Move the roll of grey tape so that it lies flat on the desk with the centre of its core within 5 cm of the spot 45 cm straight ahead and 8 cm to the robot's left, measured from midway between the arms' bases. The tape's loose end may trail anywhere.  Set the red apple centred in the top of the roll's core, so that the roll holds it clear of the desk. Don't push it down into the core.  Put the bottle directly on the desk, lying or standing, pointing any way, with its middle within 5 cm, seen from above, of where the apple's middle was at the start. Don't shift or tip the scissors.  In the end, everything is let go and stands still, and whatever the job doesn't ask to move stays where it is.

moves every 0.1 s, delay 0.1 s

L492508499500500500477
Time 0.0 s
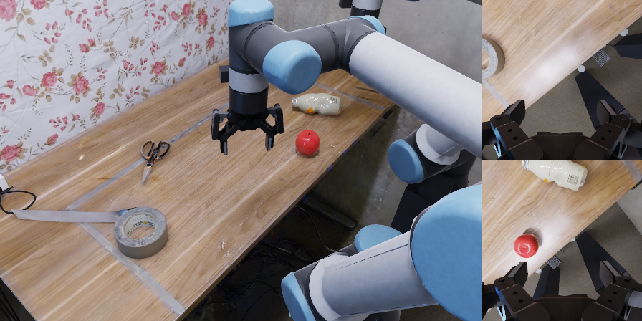C541 R583635515498600499599502514085 L504636415500600499599501517085

L484515499500500500477
L469530497500500500480
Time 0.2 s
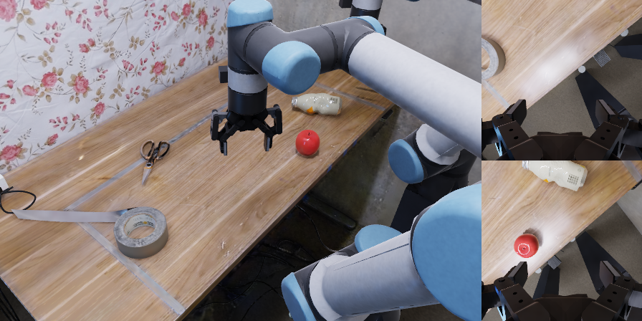C541 R583635515498600499599502514085 L501638415499600499599501517066

L461539496500500500495
L451550494
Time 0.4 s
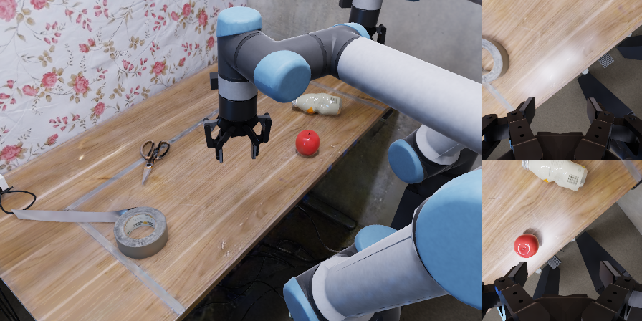C541 R583635515498600499599502514085 L494644415499600499599501517062

L448553493
L446556493
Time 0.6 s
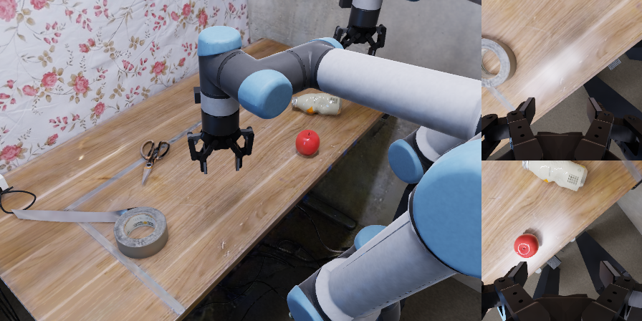C541 R583635515498600499599502514085 L485653414499600500599501517062

L447556492
L448556493
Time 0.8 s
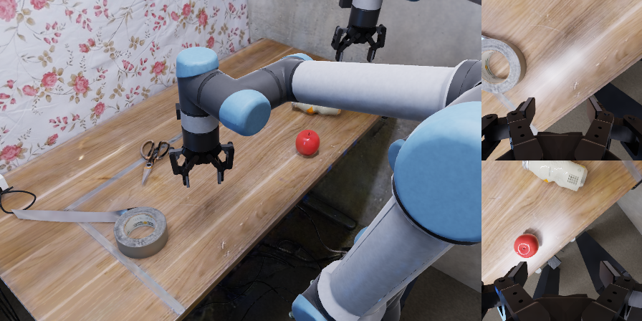C541 R583635515498600499599502514085 L475662413499600500599501517062

L448556492500500499500
L452551494
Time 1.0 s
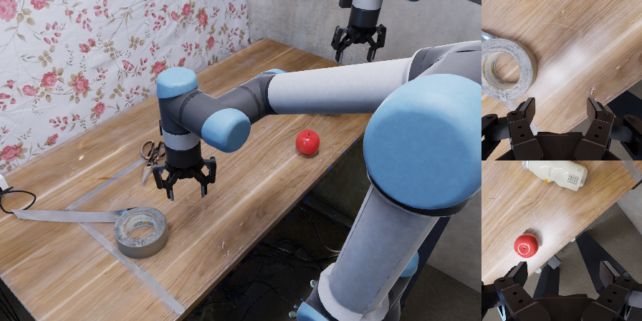C541 R583635515498600499599502514085 L465672412499600500599501517062

L455546494
L467534496
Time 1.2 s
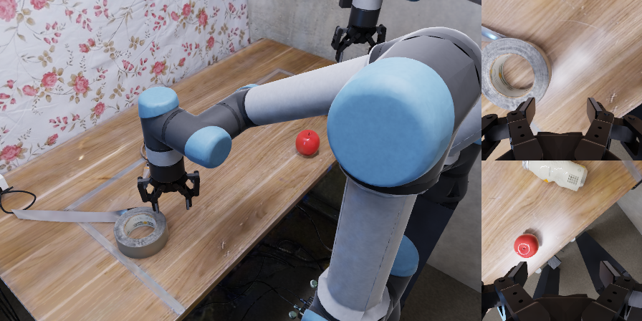C541 R583635515498600499599502514085 L457680412499600500599501517062

L476525496
L489512498
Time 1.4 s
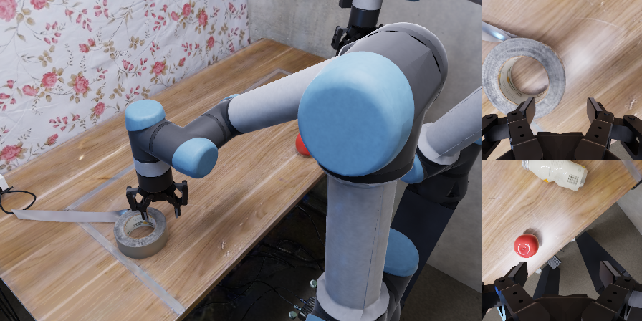C541 R583635515498600499599502514085 L452685411499600500599501517062

L496506499
hold
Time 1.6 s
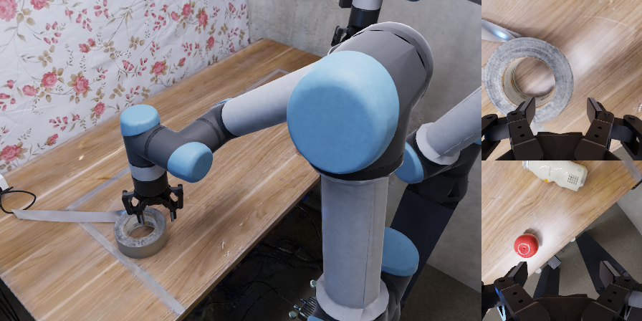C541 R583635515498600499599502514085 L451686411499600500599501517062

hold
L501502499
L501502499
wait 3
L501507504
L501513510
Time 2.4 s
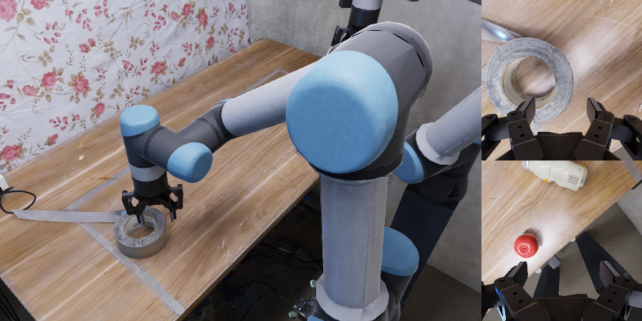C541 R583635515498600499599502514085 L451687411499600500599501517062

L502523513
L502529512
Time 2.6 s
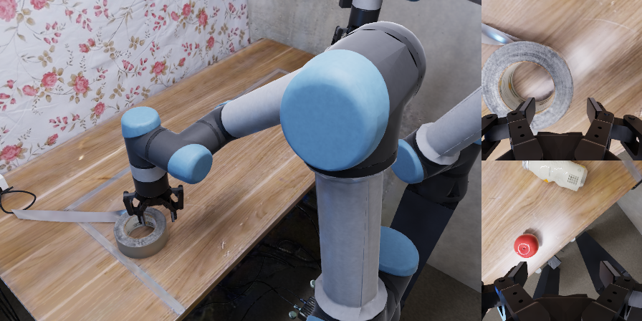C541 R583635515498600499599502514085 L451690414499600500599501517062

L502531506
L501528503
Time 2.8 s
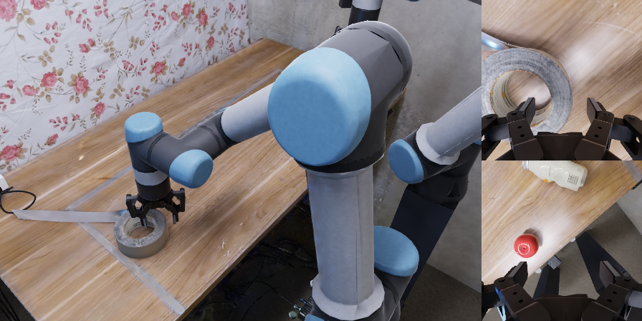C541 R583635515498600499599502514085 L451696415500600500599501517062

L501522500
L501520500
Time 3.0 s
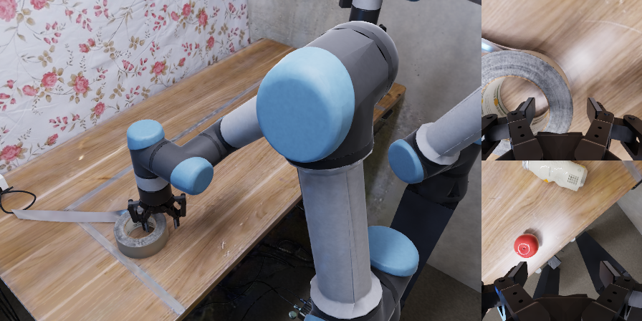C541 R583635515498600499599502514085 L451700415500600500599501517062

L501512500
L501506500
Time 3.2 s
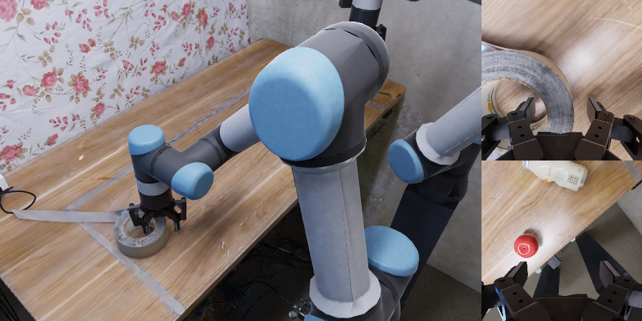C541 R583635515498600499599502514085 L451703415500600500599500517062

hold
hold
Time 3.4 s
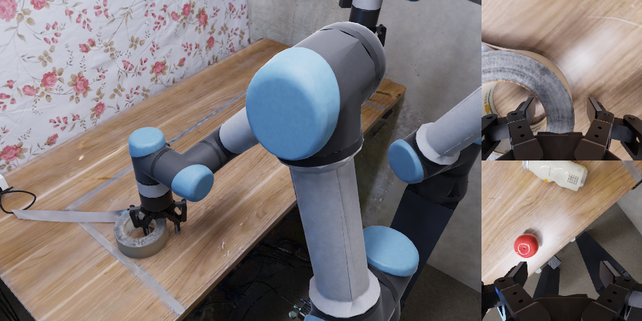C541 R583635515498600499599502514085 L451703415500600500599500517062

L500500500500500499460
L500500500500500499460
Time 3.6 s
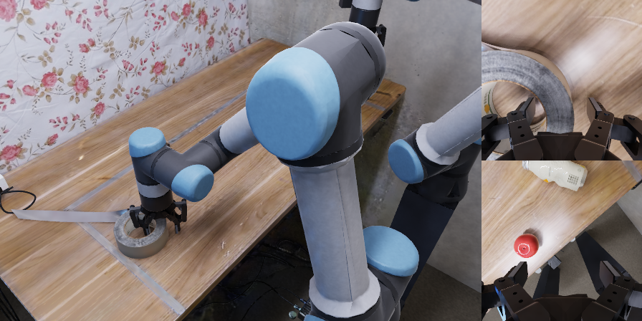C541 R583635515498600499599502514085 L451703415500600500599500517059

L500500500500500500460
L500499500500500500460
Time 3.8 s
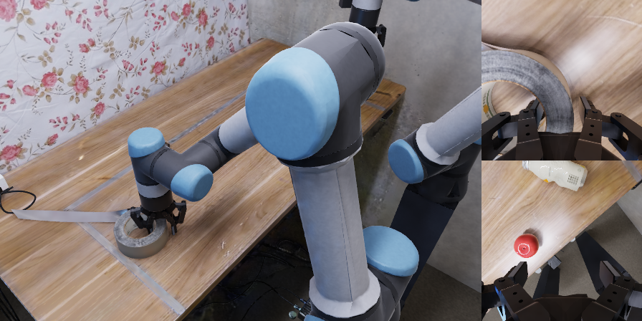C541 R583635515498600499599502514085 L451703415500600500599500517027

L499499500500500500472
L500499500500500500473
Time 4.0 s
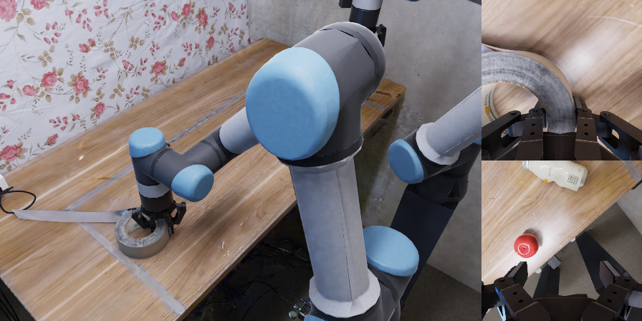C541 R583635515498600499599502514085 L451703415500600500599500517027

L499499501501500500473
L499499500501500500473
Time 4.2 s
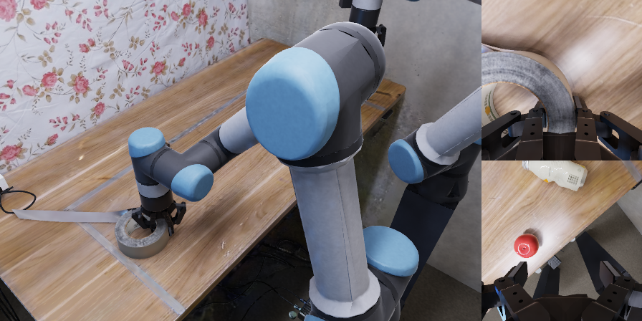C541 R583635515498600499599502514085 L451703415500600500599500517027

hold
hold
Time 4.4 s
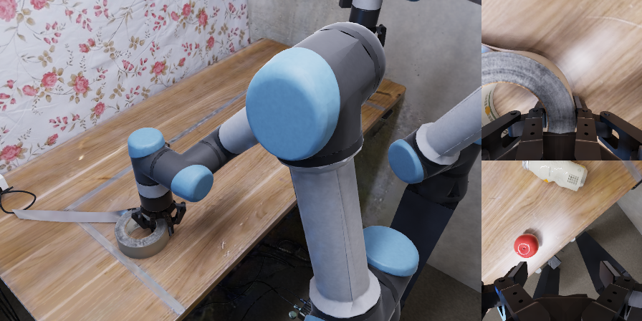C541 R583635515498600499599502514085 L451703415500600500599499517027

hold
L500490501
L501480502
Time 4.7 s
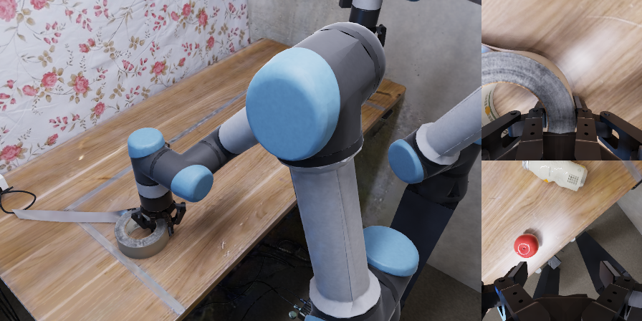C541 R583635515498600499599502514085 L451703415501600500599499517027

L510473510500498500490
L519474519500497500490
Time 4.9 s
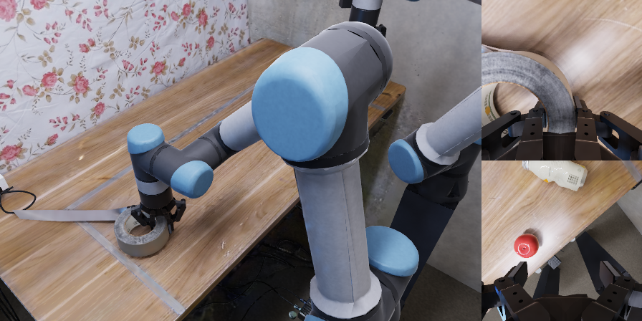C541 R583635515498600499599502514085 L452698416501600500599499517027

L535482533500494501490
L544489541500493501490
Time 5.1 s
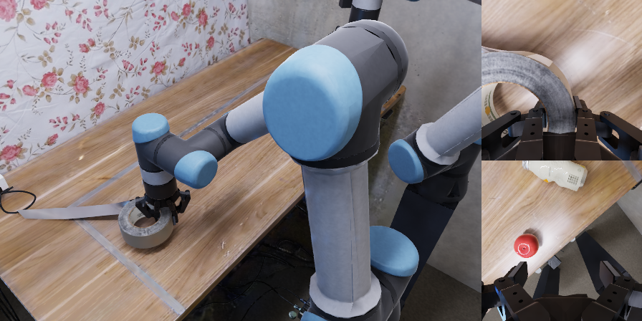C541 R583635515498600499599502514085 L457694421500600500598500520027

L553496547500491500490
L553497548500490500490
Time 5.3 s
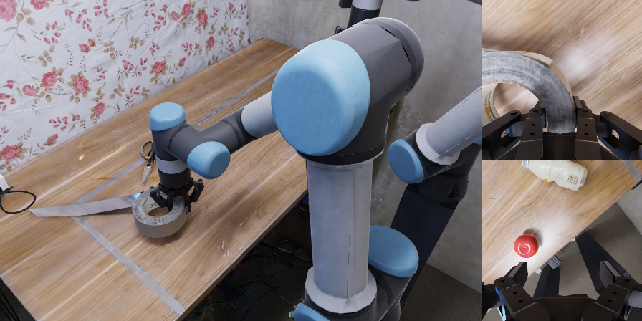C541 R583635515498600499599502514085 L466693429500600500597500525027

L554499548500489500490
L554499548500488500490
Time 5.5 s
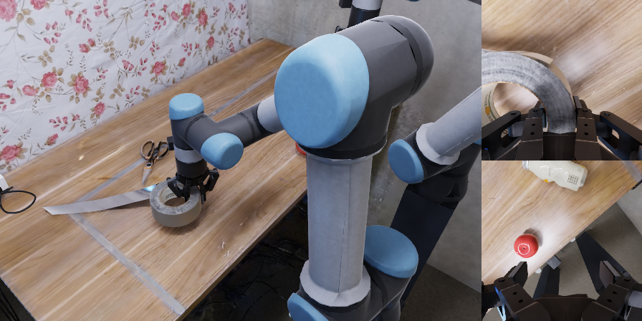C541 R583635515498600499599502514085 L476693438500600500595500532027

L554499548500488500490
L554499547500488500490
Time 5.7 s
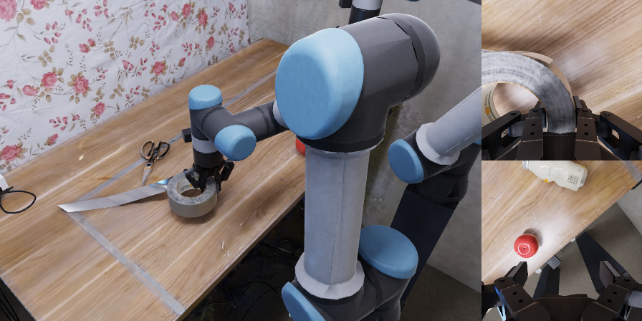C541 R583635515498600499599502514085 L486693446500600500592500539027

L554500547500489500490
L554500547500490500490
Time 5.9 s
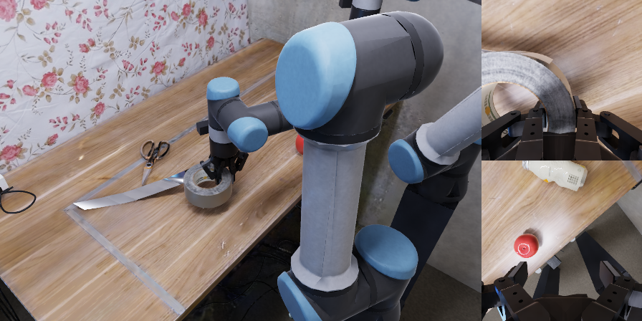C541 R583635515498600499599502514085 L495693455500600500589500546027

L553501547500491500490
L552502547500491500490
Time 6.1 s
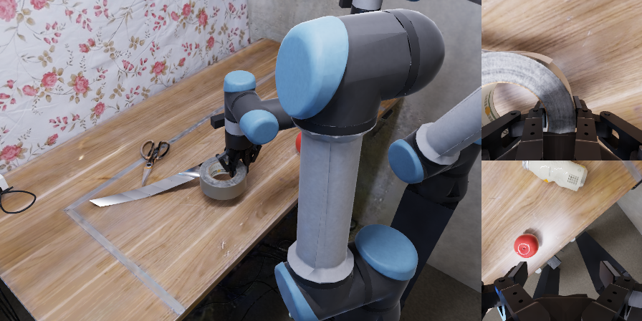C541 R583635515498600499599502514085 L505693463500600500586500551027

L543509539500493500490
L536514532500495500490
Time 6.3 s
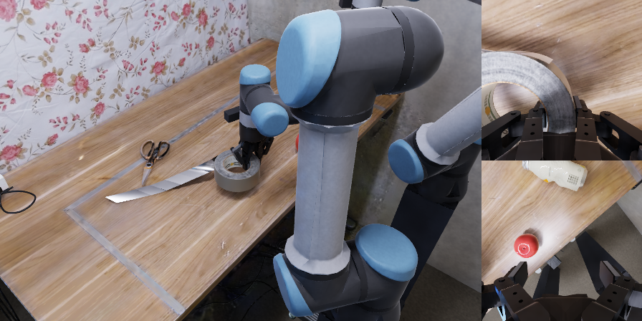C541 R583635515498600499599502514085 L514694471500600500583500555027

L520520518
L510521510
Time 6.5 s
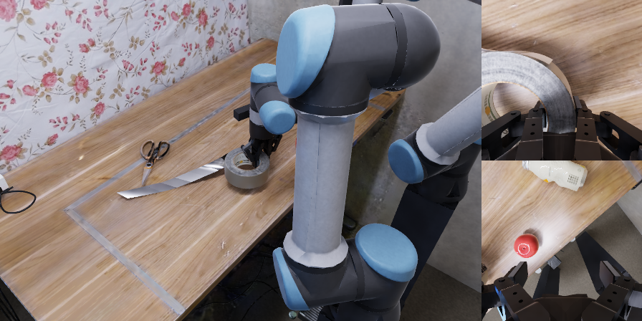C541 R583635515498600499599502514085 L519697475500600500582500557027

L501517502
L501511501
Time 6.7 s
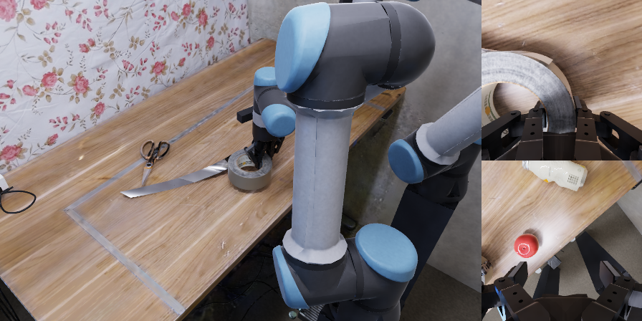C541 R583635515498600499599502514085 L519701476500600500582500557027

L500506499
L500505499
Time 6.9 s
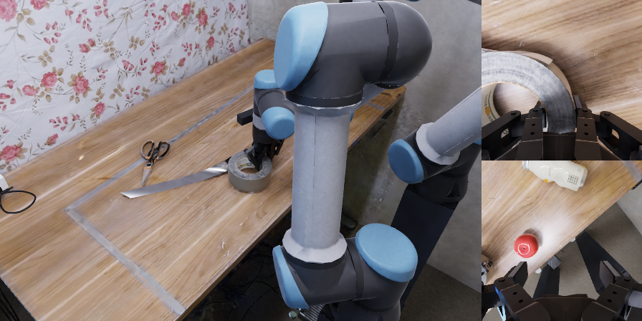C541 R583635515498600499599502514085 L519702476500600500582500557027

L500504499
L500503499
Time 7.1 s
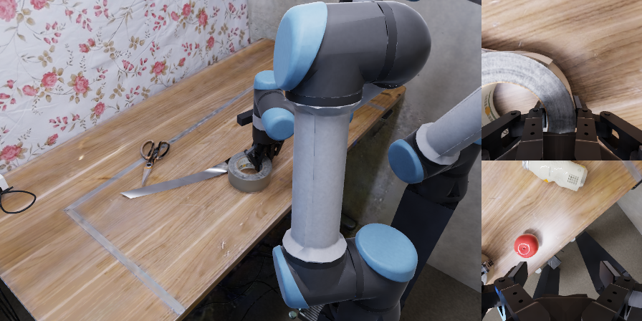C541 R583635515498600499599502514085 L519702476500600500582500557027

L500502499
hold
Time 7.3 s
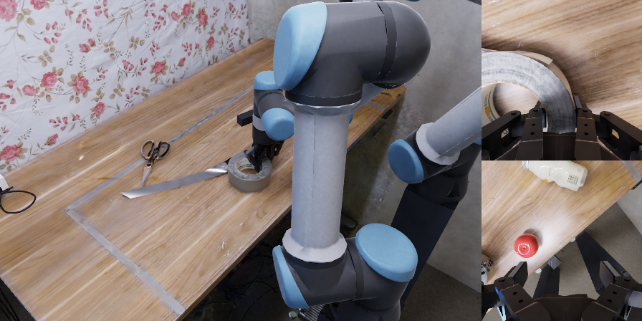C541 R583635515498600499599502514085 L519702476500600500582500557027

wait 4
L500500499500500500529
L500500499500500500529
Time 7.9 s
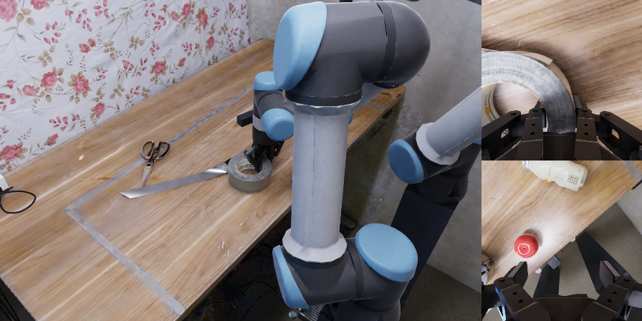C541 R583635515498600499599502514085 L519703476500600500582500557027

L500500500500500500529
L500499500500500500520
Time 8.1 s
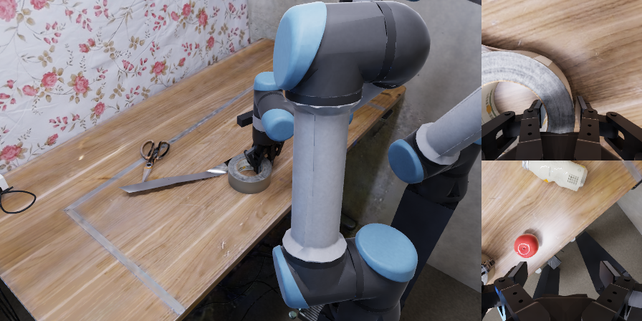C541 R583635515498600499599502514085 L519703476500600500582500557049

L500499500500500500507
hold
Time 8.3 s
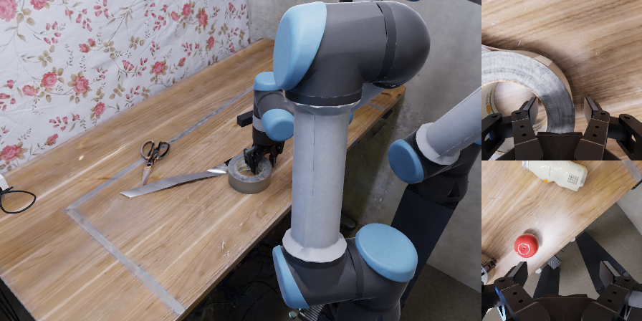C541 R583635515498600499599502514085 L519703476500600500582500557056

hold
hold
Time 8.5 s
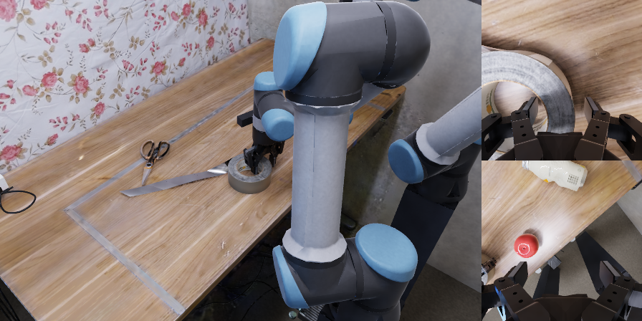C541 R583635515498600499599502514085 L519703476500600500582500557056

hold
hold
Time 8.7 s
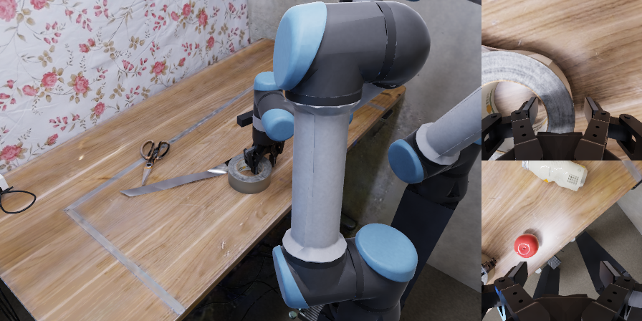C541 R583635515498600499599502514085 L519703476500600500582500557056

R495509497 L500489501
R490517493 L500479501
R480533487 L499460500
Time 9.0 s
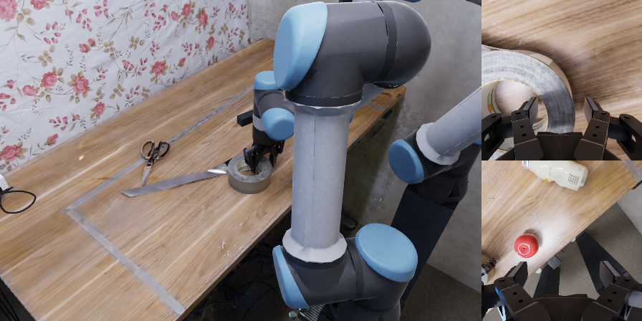C541 R582638514499600499599502514085 L519700476500600500582500557056

R474542483 L498448498
R467553479 L490437492
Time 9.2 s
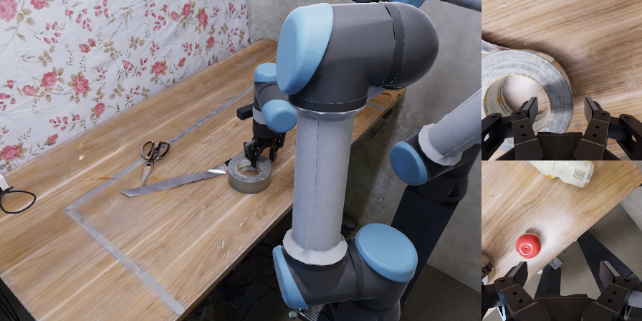C541 R578645511498600499599502514085 L519691475500600499582500557056

R465556478501500499500 L483434486
R463559477 L472439476
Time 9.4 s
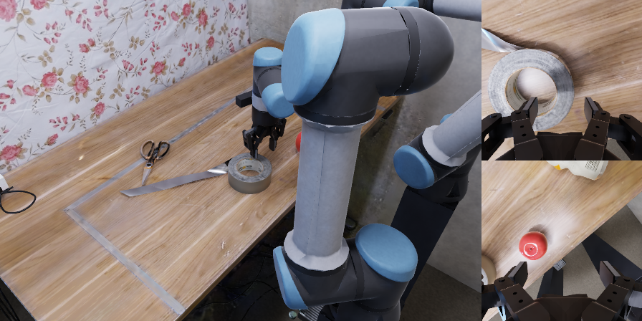C541 R571655508499600499599501514085 L516680473500600499582500557056

R463559476 L467444470
R466554478 L460451464
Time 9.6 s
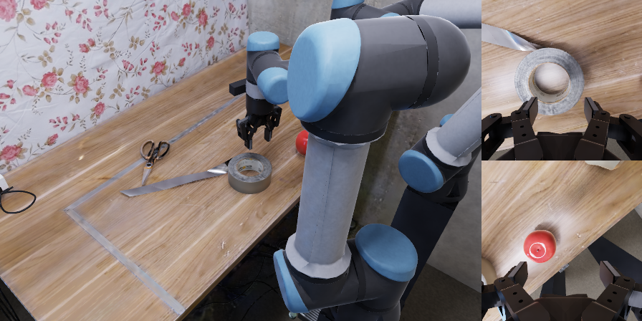C541 R565665503499600500599501514085 L510670467500600499582500557056

R469549480 L459453463
R478536486 L457455462
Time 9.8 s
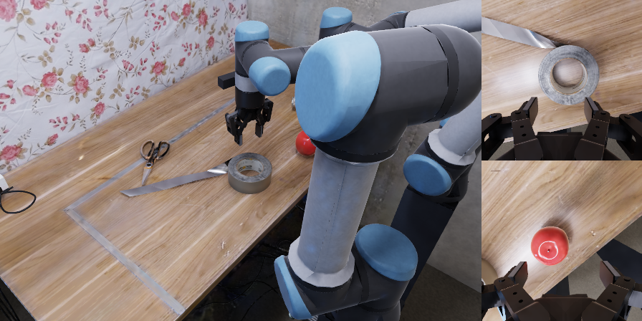C541 R559674500499600500599501514085 L503661461500600499582500557056

R484527489 L458455462
R492513495 L457455462
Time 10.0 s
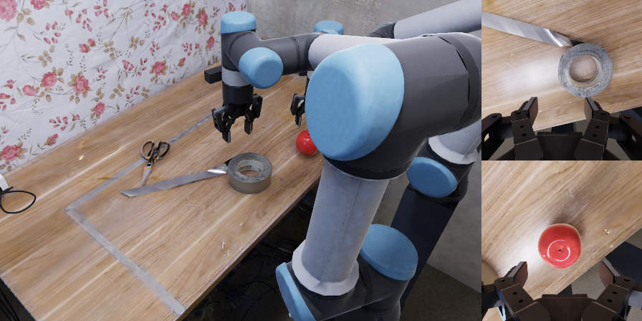C541 R556680498499600500599501514085 L495653454500600499582500557056

R496506498 L458455462
L461459465
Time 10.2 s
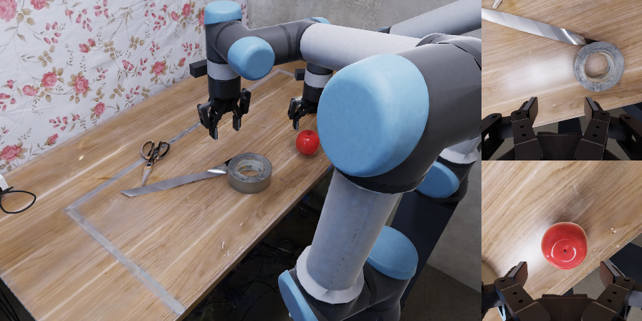C541 R555681497499600500599501514085 L488645447500600499582500557056

L465463468
L474473477
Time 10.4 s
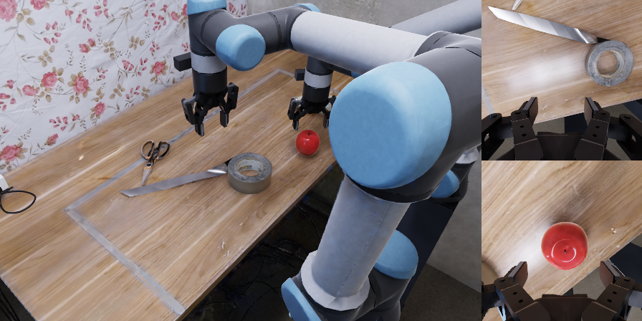C541 R555681497499600500599501514085 L481639441500600500582500557056

L481479483
L491490492
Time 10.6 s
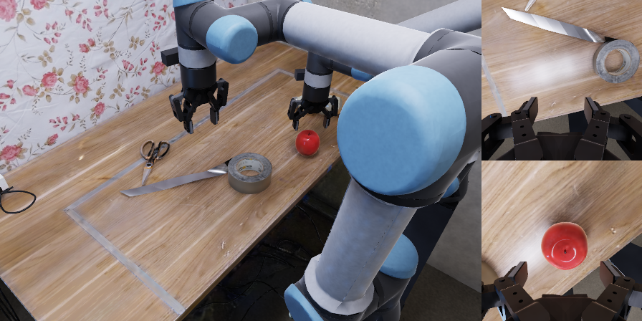C541 R555681497499600500599501514085 L477635437500600500582500557056

L496496497
hold
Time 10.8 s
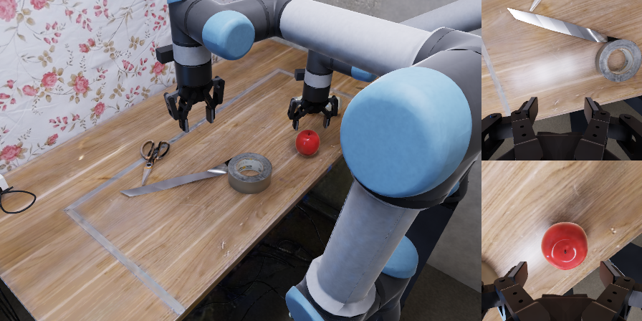C541 R555681497499600500599501514085 L476633436500600500582500557056

hold
R500507503
R501515505
